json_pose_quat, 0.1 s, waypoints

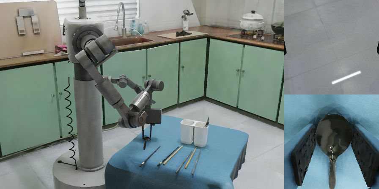R 304 -240 18, -9 -19 -98, 91 -42 0, 35. L 565 427 -18, 75 2 -66, -1 -100 -4, 94. Base. Camera -251 -1910 930, 28 90 -34, 95 -30 0
{"right": {"position": [0.304, -0.240, 0.018], "rotation": [0.057, 0.839, 0.534, -0.089], "gripper": 0.035}, "left": {"position": [0.565, 0.427, -0.018], "rotation": [0.015, -0.911, 0.011, -0.412], "gripper": 0.094}, "base": [0.000, 0.000, 0.000]}

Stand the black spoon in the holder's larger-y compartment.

{"right": {"position": [0.303, -0.240, 0.019], "rotation": [0.058, 0.839, 0.533, -0.088], "gripper": 0.000}, "left": {"rotation": [0.016, -0.910, 0.007, -0.414]}, "base": [0.000, 0.000, 0.001]}
